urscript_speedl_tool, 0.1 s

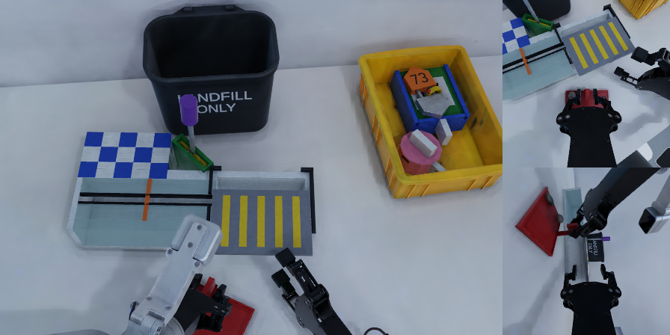R 44 666 239, -56 2 83, 4 -100 5, 59. L -58 686 224, 28 74 61, 91 0 -42, 28. Camera 744, 0 86 51, 100 0 0

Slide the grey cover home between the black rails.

speedl(in_tool([-0.006, -0.013, 0.026, -0.04, -0.04, -0.10]), a=5) # right
rq_move(40) # right
speedl(in_tool([0.000, 0.003, 0.002, 0.00, 0.00, 0.00]), a=5) # left
rq_move(152) # left
